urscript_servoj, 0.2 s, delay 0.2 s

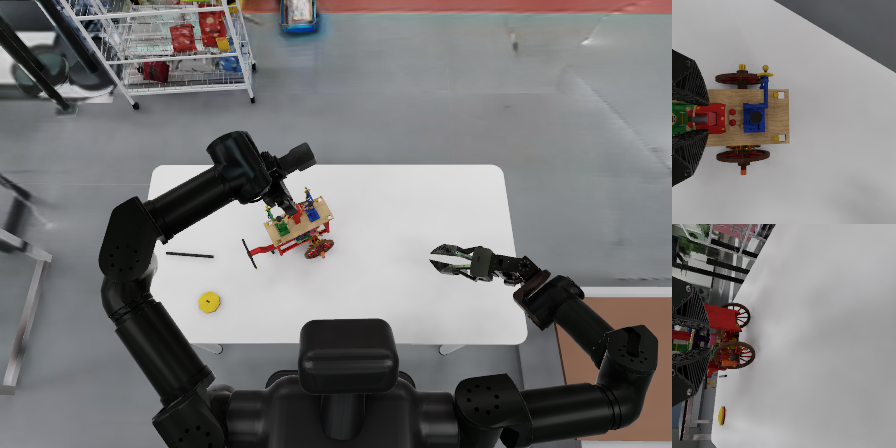R joints -65 -81 100 -94 132 26 -39, 412 -253 152, 29 82 -49, -96 25 -15, 17. L joints -118 35 -109 -91 81 67 -28, 515 137 272, 12 -22 -97, -89 -46 -1, 22. Camera 29 1 1346, 37 1 -93, 1 -100 -1
servoj([-1.1379, -1.4206, 1.7463, -1.6429, 2.3041, 0.4456, -0.6729]) # right
rq_move(208) # right
servoj([-2.0586, 0.6120, -1.9110, -1.5958, 1.4075, 1.1655, -0.4892]) # left
rq_move(196) # left

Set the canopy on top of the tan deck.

servoj([-2.0804, 0.6159, -1.9094, -1.6022, 1.4072, 1.1761, -0.5064]) # left
rq_move(195) # left
